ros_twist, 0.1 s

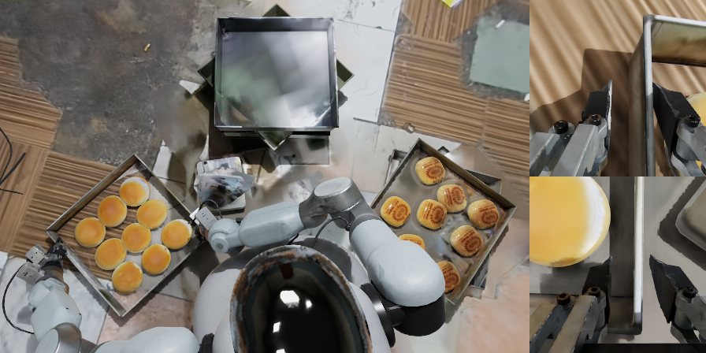R 306 193 48, 27 32 -91, 46 -87 -16, 30. L 400 692 50, 63 17 -76, 46 -87 18, 30. Camera 123 14 1481, 20 -6 -98, -29 -96 0

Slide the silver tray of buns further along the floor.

right_twist: {linear: {x: 0.000, y: 0.000, z: 0.000}, angular: {x: 0.00, y: 0.00, z: 0.00}}
right_gripper: {position: 0.031}
left_twist: {linear: {x: 0.000, y: 0.000, z: 0.000}, angular: {x: 0.00, y: 0.00, z: 0.00}}
left_gripper: {position: 0.030}
